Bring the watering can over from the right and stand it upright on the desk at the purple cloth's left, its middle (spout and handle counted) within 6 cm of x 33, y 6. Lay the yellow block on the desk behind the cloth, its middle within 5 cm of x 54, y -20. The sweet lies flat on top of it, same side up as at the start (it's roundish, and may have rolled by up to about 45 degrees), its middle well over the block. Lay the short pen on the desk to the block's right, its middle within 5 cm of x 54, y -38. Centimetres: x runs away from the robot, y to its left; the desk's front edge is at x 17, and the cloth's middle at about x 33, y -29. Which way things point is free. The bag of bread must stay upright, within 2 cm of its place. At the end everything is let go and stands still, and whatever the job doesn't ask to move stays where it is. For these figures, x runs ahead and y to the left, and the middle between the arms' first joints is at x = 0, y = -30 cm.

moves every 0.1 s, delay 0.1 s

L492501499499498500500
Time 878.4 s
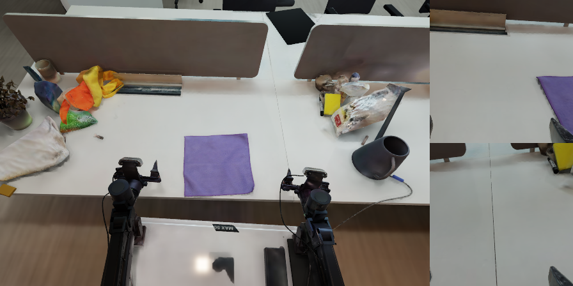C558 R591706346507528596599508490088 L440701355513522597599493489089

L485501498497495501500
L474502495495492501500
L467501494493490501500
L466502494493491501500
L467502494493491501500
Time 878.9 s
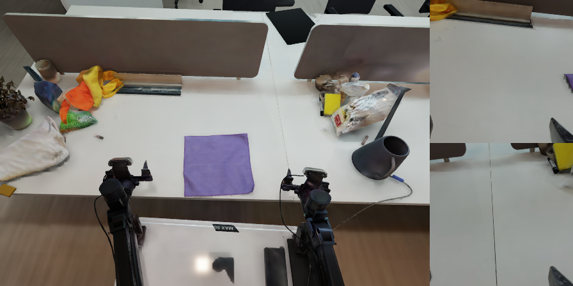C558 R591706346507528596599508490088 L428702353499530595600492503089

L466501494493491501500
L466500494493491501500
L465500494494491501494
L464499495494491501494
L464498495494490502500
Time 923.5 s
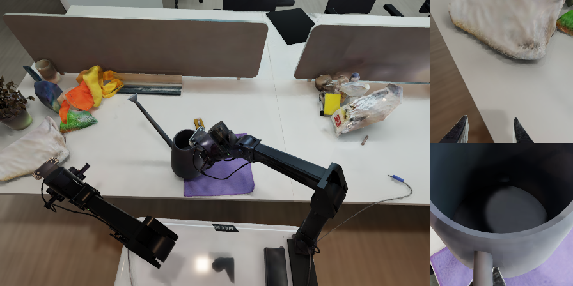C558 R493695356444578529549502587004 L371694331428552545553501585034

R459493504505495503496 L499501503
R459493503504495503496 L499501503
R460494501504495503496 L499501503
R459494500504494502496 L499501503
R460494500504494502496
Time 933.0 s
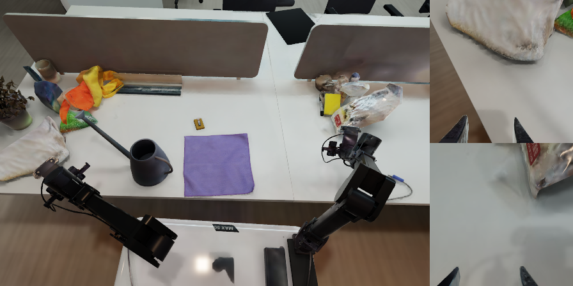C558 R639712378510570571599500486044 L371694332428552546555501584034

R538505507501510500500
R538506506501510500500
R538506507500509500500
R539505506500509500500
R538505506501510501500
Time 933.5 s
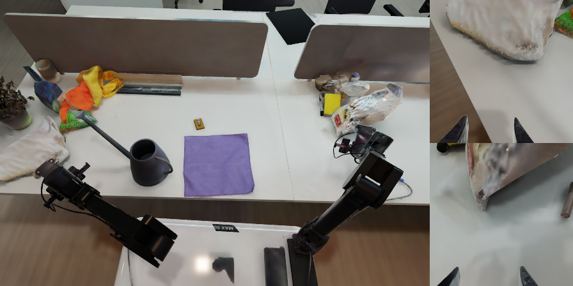C558 R657715382520569569596500472044 L371694332428552546555501584034

R536506505501509501500
R531505505500508500500
R524504503500507500500
R520503502500506500496
R518503501500505501500
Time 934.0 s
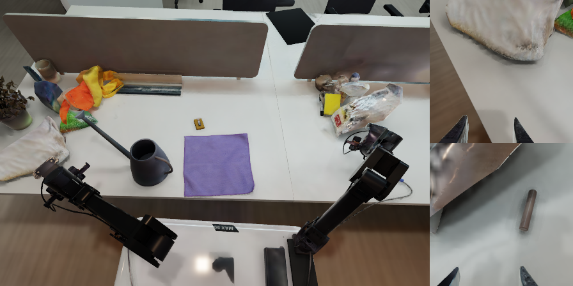C558 R671717384528569567592500461043 L371694332428552546555501584034

R516502501500504500500
R512503500500503501500
R508503500
R508502499500503501500
R508502500
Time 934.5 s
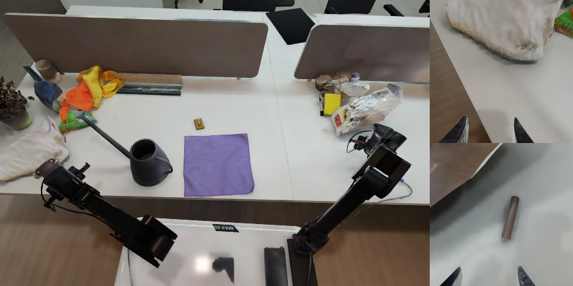C558 R677718385531568566590500457040 L371694332428552546555501584034

R509503500500503500500
R510503499500503500500
R507502499
R505500499
R503499499
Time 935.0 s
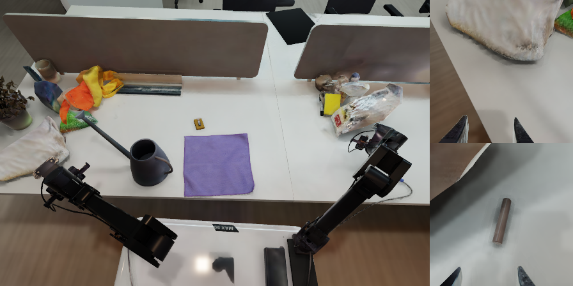C558 R679719385533569565589500455040 L371694332428552546555501584034

R502500499
R502500499
R502500499
R502500499
R502500499
R502500499
R502500499
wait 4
R506510510500502500500
R512519520499503500500
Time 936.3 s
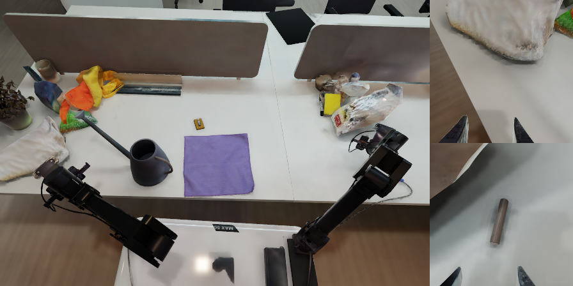C558 R680719386534568565589500454040 L371694332428552546555501584034

R509519517
R509518518500502501500
R513519522501503500500
R509515517
R504512510
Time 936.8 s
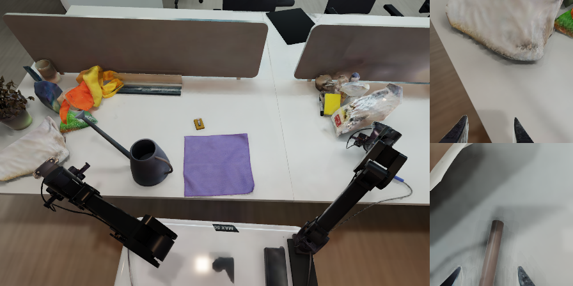C558 R686729395536569563587500450040 L371694332428552546555501584034

R505507509
R504506508
R501506506
R500505504
R500506503
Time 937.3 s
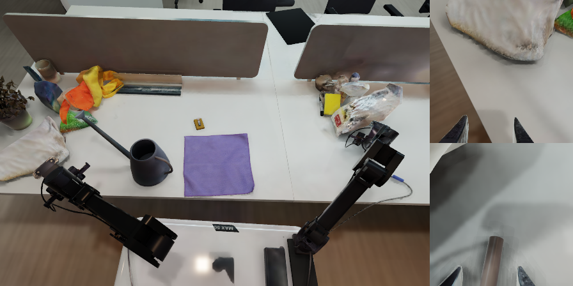C558 R689732398537568563586500450040 L371694332428552546555501584034

R499506501
R497506500
R496506499498500501460
R496506499498500502460
R495506499499500502475
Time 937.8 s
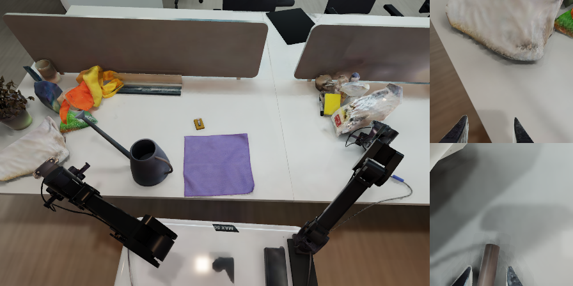C558 R690732399538567563586499449018 L371694332428552546555501584034

R495506499499499502489
R495506499498499502489
R495506499498499502489
R492499493
R488491487
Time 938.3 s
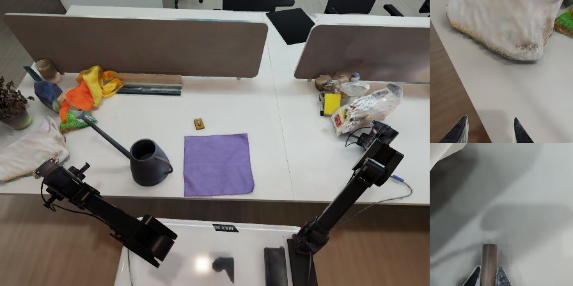C558 R690732399538567563586499449011 L371694332428552546555501584034

R486483482
R488476481
R490475484
R490480487
R492490493
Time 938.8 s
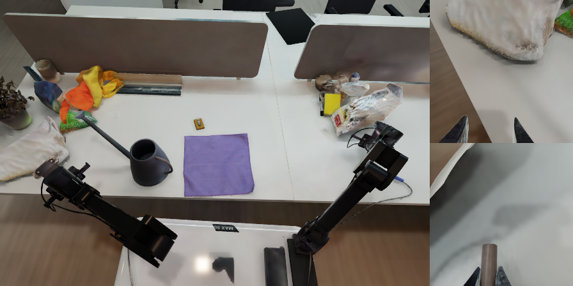C558 R685724392538569562585500448011 L371694332428552546555501584034

R495496497
R497499498
R497498499
R498498500
R499498500
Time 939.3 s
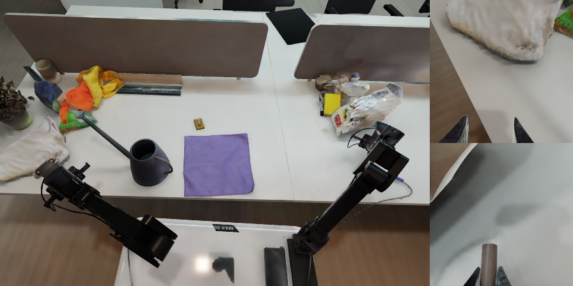C558 R684723390537569562586501448011 L371694332428552546555501584034

R499498500
R499498500
R499498500
R499498500
R499498500
R499498500
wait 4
R485498497500498500490
R470496494500496500490
R472495497501496499490
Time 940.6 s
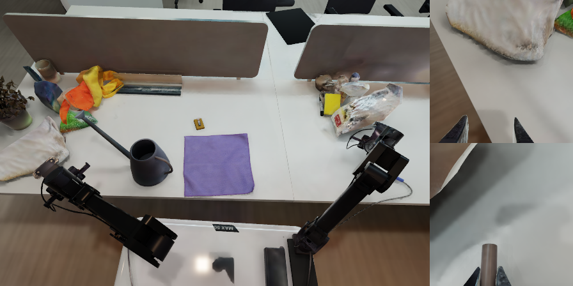C558 R680723388536570562586501449011 L371694332428552546555501584034

R471495501502495499490
R468497500501495499490
R465497501501495499490
R464497503501495499490
R464498502501496499490
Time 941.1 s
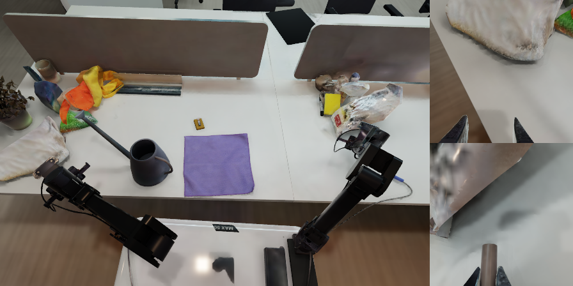C558 R663721388530569566591501458011 L371694332428552546555501584034

R465499502501496499490
R466499503501496499490
R465499505501496500490
R466499505501497500490
R466500506501497500490
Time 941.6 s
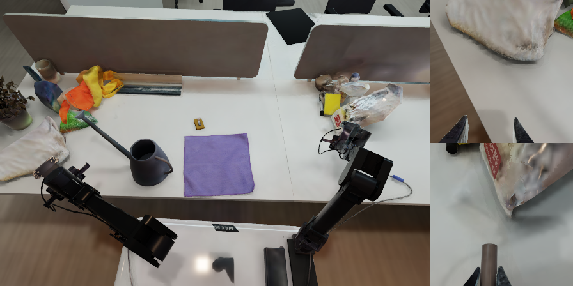C558 R645720390523569568594501467011 L371694332428552546555501584034

R466500507500497499490
R466500508500496499490
R466500508501496500490
R466501509501497500490
R467501510501497500490
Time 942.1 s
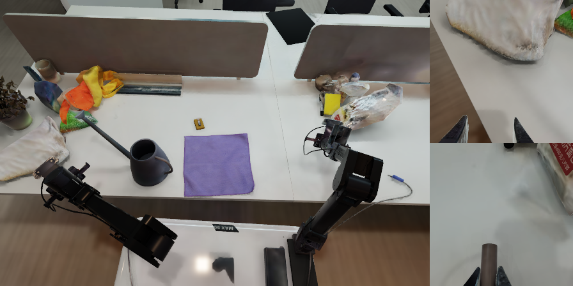C558 R628720393518569570597500475011 L371694332428552546555501584034

R467500510501497500490
R466501511500497500490
R467501511500497499490
R467501511500497499490
R467502511500497500490
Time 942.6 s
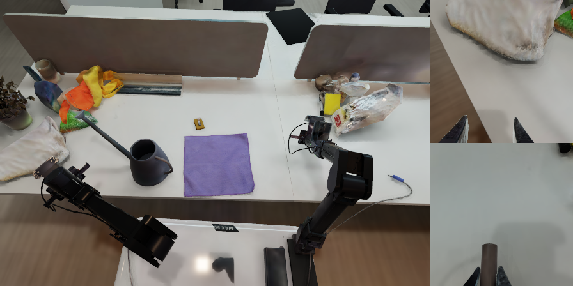C558 R610720398512569572599500484011 L371694332428552546555501584034

R468503511500497500490
R467504511500497500490
R466504511500497500490
R467503511500497500490
R467503512500497500490
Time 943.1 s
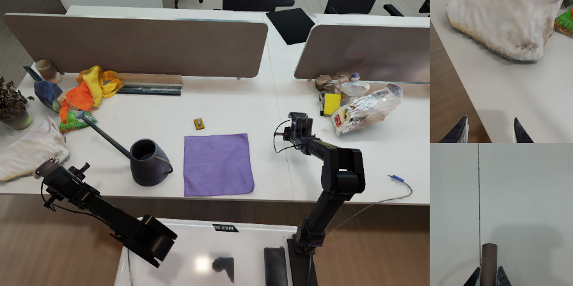C558 R593721403506568573600500492011 L371694332428552546555501584034

R467504512499497500490
R468504511499497500490
R466504510499497499490
R466504510499497499490
R466505510499497500490
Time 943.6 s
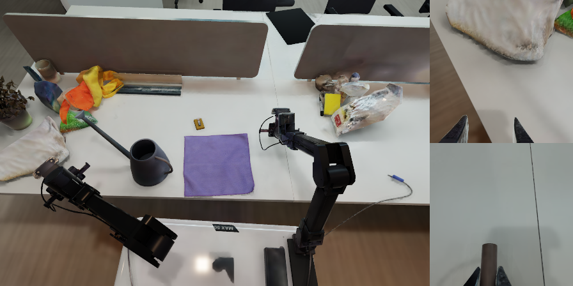C558 R576721409500568573600499501011 L371694332428552546555501584034

R467505511500497500490
R467505511500497499490
R467504511499497499490
R466504510499497500490
R466504510499497500490
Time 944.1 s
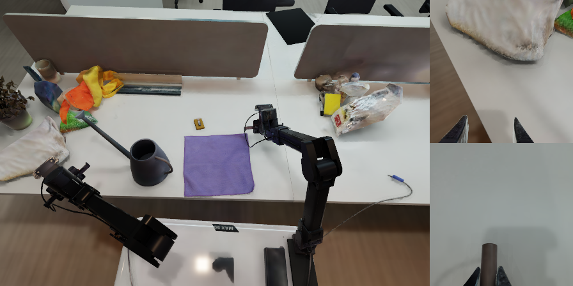C558 R559721415494568573600499509011 L371694332428552546555501584034

R467505510499497499490
R467508510500497499490
R467511510500498499490
R468512510499498499490
R474516508
